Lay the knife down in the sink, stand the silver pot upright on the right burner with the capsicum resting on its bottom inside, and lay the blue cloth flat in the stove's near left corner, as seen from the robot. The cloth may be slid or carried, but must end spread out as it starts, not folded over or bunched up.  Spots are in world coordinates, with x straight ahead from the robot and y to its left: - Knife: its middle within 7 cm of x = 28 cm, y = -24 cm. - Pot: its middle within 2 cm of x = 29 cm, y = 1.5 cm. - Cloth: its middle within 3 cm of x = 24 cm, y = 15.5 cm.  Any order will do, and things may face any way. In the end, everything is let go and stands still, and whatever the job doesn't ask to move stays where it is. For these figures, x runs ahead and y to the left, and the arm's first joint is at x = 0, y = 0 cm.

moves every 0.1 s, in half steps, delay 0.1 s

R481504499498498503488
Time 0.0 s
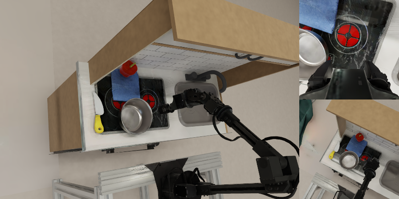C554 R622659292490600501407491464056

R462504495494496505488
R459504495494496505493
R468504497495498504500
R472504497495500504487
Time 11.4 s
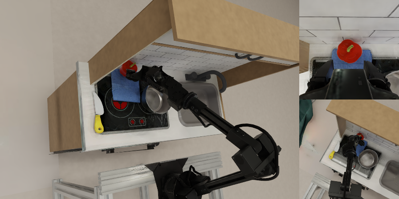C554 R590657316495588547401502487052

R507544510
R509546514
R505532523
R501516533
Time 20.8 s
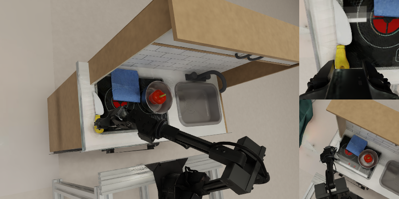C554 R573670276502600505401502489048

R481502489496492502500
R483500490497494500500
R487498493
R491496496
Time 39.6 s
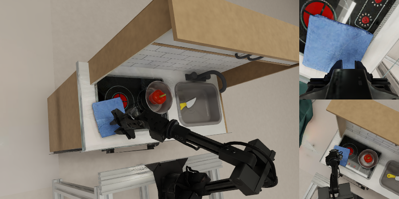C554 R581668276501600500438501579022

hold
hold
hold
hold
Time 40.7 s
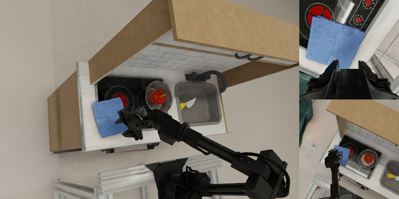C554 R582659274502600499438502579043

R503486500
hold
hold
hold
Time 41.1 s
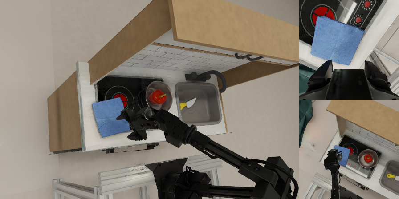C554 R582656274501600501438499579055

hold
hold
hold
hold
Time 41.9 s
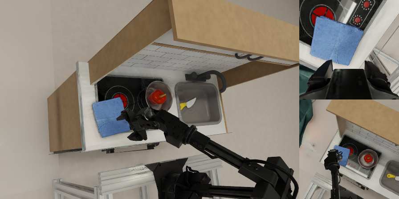C554 R583656274501600501438500579055

hold
hold
hold
hold
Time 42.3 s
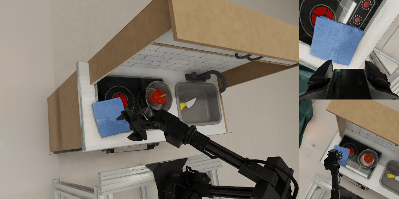C554 R583656274501600501438500579055

done
